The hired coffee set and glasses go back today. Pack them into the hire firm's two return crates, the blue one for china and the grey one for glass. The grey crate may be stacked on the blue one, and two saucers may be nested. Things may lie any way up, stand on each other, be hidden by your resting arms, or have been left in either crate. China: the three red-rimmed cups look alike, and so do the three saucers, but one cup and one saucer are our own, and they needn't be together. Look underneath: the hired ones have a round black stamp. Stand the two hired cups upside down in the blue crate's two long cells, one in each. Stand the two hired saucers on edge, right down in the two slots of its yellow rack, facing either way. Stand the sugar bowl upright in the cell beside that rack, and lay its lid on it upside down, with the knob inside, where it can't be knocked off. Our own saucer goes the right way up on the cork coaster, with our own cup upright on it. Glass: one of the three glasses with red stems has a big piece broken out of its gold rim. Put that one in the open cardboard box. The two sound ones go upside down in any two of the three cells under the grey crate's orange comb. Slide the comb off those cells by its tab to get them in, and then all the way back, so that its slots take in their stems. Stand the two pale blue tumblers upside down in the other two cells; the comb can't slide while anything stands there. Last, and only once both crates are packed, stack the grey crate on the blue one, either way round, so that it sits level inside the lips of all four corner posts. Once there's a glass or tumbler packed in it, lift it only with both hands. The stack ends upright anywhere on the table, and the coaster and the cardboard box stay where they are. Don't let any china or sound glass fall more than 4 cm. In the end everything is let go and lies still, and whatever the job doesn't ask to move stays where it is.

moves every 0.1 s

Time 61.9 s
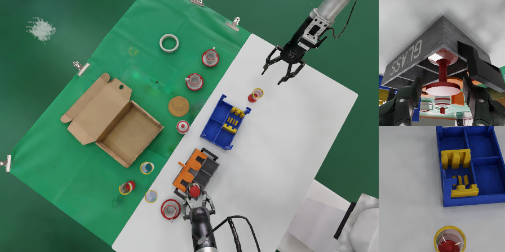C581 R581687328472587460418500558068e644581319 L505705216490577563599499517053e554602117

R497508496 L499490500
R494516492 L499481500
R493525486 L500475500
R493529485 L502473498
R494527485 L502472495
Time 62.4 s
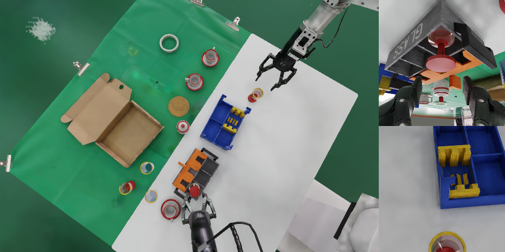C581 R577696324471587460419500558068e641585318 L504695215489577563598499517053e553596113

R495522487499499500500 L503475493
R496518490 L503480493
R499510494 L503490495
R499509495 L502492496
R498510494 L502490496
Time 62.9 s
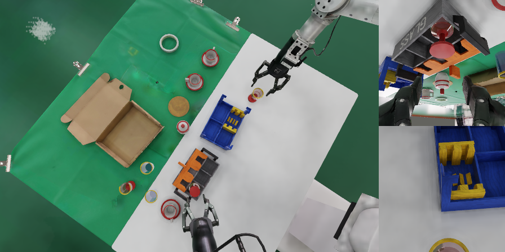C581 R575703321471587460418500557068e639589317 L505687212490577563599499517053e553589108

R498510493 L501489496
R499508495 L501492497
R499507496 L500496499
R499507495
R499508495
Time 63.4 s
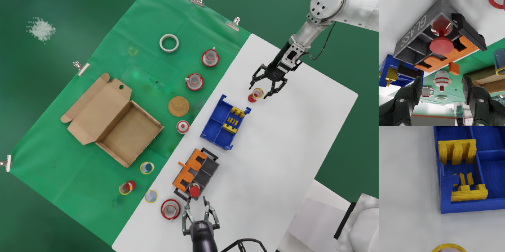C581 R574706319471587460418500557068e637591316 L505684211490577563599500517053e553586107

R500508495
R500506496
R501503497
R501502498
R501501498500500500465
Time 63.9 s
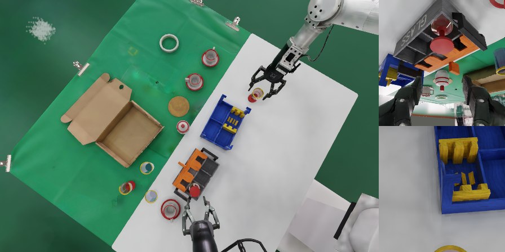C581 R573708318471587460418500557063e637592316 L505684212490577563599500517053e552586107

R501501498500500500465
R500500498499500500475
R500500499500500500486
R500500499500500500486
R500500500500500500486
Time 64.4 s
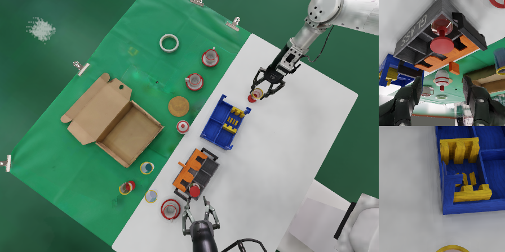C581 R573708318471587459418500557047e637592316 L505684212490577563599500517053e552586107

hold
hold
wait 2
R500489500 L501498501500497497500
R500479500 L501495503501494493500
R499472499498502500490 L502491506502492490500
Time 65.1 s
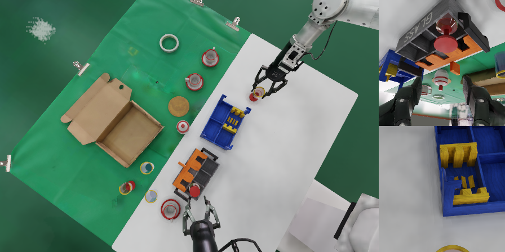C581 R574703318471587459419501559047e640589317 L506683212492577563597492523053e552586107

R497470497496505500490 L500489507502490488500
R496470498493510500490 L501488508502489487500
R496470497490514500490 L500487508503488486500
R498472498490515499490 L501487508503489486500
R499472498490515499490 L500489506502489486500
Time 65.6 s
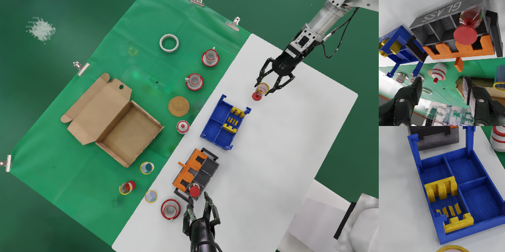C581 R572688317462580454434512575047e646583318 L508677216498576565584466542053e548586108

R498472496489515499490 L500489506502488486500
R499473497489514498490 L500489506502488486500
R498472497488513498490 L500488507502489486500
R497471497488514498490 L500488507502489486500
R498472498488514498490 L500488507502489486505
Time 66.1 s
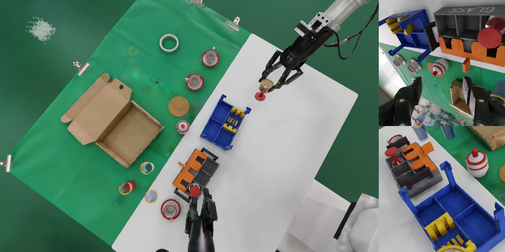C581 R570673315451570449457531585047e651578317 L509671220504573569560443557054e545586109

R499472496488513498490 L501489506502489485505
R499472496487513498490 L500489506502489485500
R499472496486512498490 L500489506502490485500
R499473496486511497490 L501489507502490485500
R499473498486512497490 L501490506502489485500
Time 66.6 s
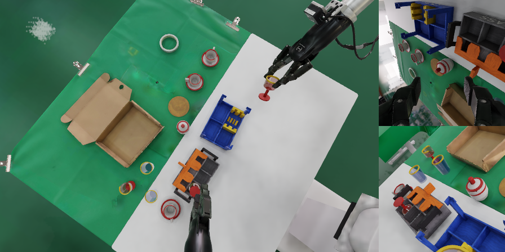C581 R568659313442560445477552582047e655574317 L510665223509568573532429563056e542586110

R499472498486512497490 L502489506502490484500
R500473496485510497490 L502489506502490484500
R498472495485510497490 L501489507501490484500
R498472498485510497490 L502490506501491484500
R499472497485509497490 L501489506502492484500
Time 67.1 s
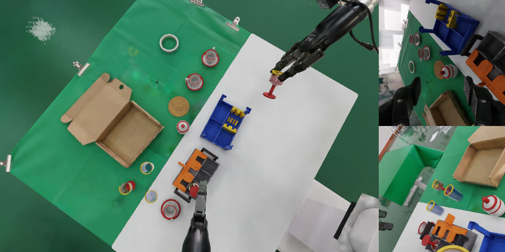C581 R567643312432546443497576565047e659569316 L512658227516561578494422562056e540586111

R498472497485510497490 L502489506502491483500
R497476494484509497490 L501489507502491483500
R497481490483508496490 L503489507502492484500
R491488485483507496490 L502489508502492483505
R486496481483506497490 L503489508502492482505
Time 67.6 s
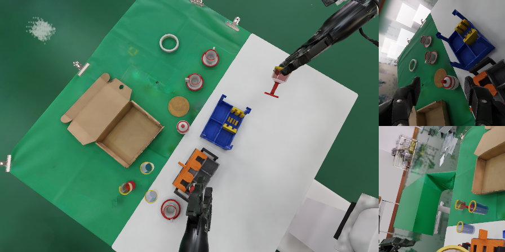C581 R562632308425533443511592539047e661566315 L513651231521552583459428556058e538587113

R482499477482506497490 L502489508502492483500
R482500477482506497490 L503489507501492483500
R482500476482505497490e502520494 L503489507501493482500
R482501476481504497490e503525492 L503488507502494482500
R479497478482505498490 L502488508502494482500
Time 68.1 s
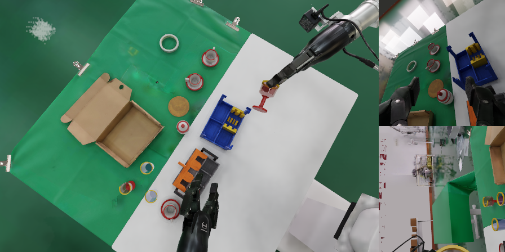C581 R554632298421520442518598508047e661574314 L514645235524543587433442547060e536589114

R479498478482504497490 L503488508502494482500
R481498476481503497490e500527489 L503488508502494482500
R480498477481504498490e500531486 L503489508502495482500
R479496480482504499490 L503488508503496482500
R480498479481503498490 L502487508503496481500
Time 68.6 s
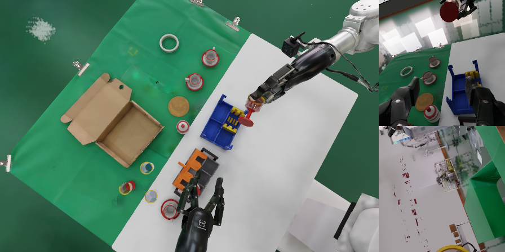C581 R542632286417504445523593471047e659588308 L515637239528529591412470537060e535592117

R480498478481502498490 L502488508502496481500
R480498477481501498490e494532481 L503488509502496481500
R480497478481501498490e493534478 L504487509502497481500
R479495483481502499490 L504488508502498481500
R481498482482500499490 L503487508503498482500
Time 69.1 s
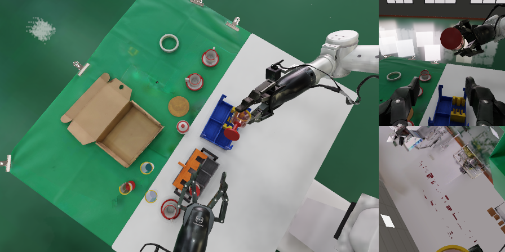C581 R532631275415488448526576440047e655602300 L515629244530515594405502530060e534596120

R483499483484500499490 L503489508502499483500
R489499489490500499490e493520481 L503493505501500489500
R492499492493500499490e495518481 L502491506502499489500
R493496498494501501490 L503489507502499485500
R495498496495500500490 L503493505502500488500
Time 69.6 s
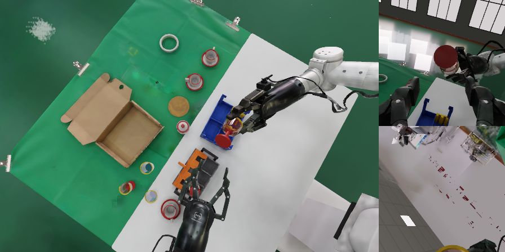C581 R527631270415481450527565429047e651610293 L516624246531505595407524529060e534599123

R498499498 L502494504502500491500
Re499507490 L502494504501500491500
R500498499e499508489 L503494505501500491500
R499496502 L503494505502500491500
R500497500 L503495504501500492500
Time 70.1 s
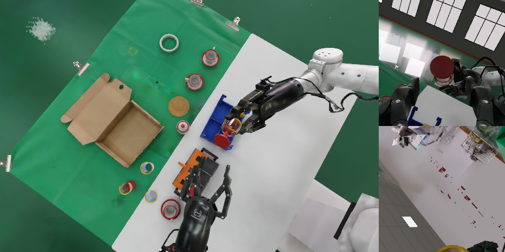C581 R526631270415481451528563428047e651612290 L516621248530498595412537529060e534601125

R501498499 L502495504501500492500
L502496502501500495500
L502499501
hold
hold
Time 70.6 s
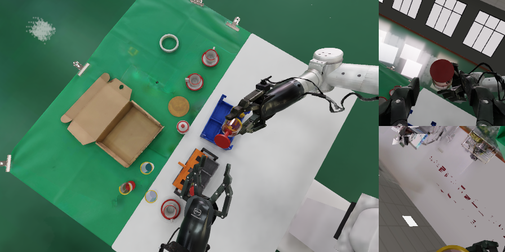C581 R526630270415481451528563428047e651612290 L516620249530495595414543529060e535602125

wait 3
L504500509
L507499518
L509497523
L509497524
L508497522
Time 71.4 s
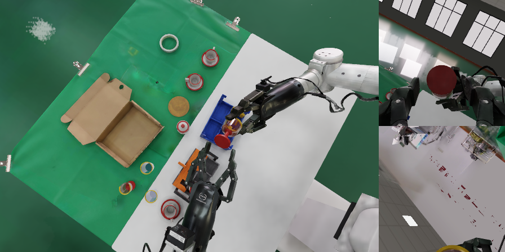C581 R526630270415481451528563428047e651612290 L520620258530495595415543529060e535604128

Re498504494 L508497520
Re498504494 L504498512
R499499502 L502498504
L499500500499500500467
L500500500499500500467
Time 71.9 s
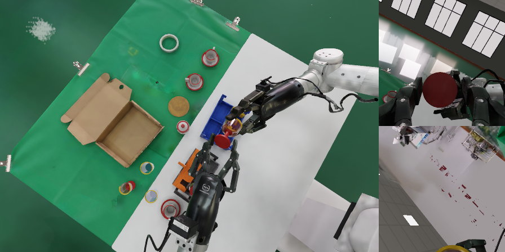C581 R526630269415480451527563428047e651613289 L521619262530495595415544529047e534606130

L499501500500500500475
L501500500500500500486
L501500500500500500486
L501499500500500500486
R500500500500500500522
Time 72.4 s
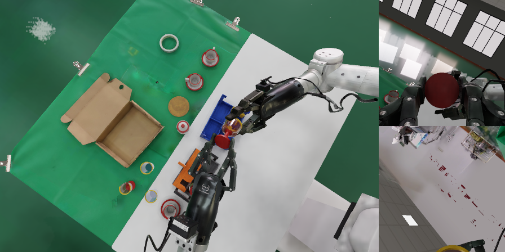C581 R526630269415480451527563428049e651613289 L521619263530496595415543529041e534605130

R500500500500500500522
R500500500500500500518
R500500500500500500505
hold
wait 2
R509502505
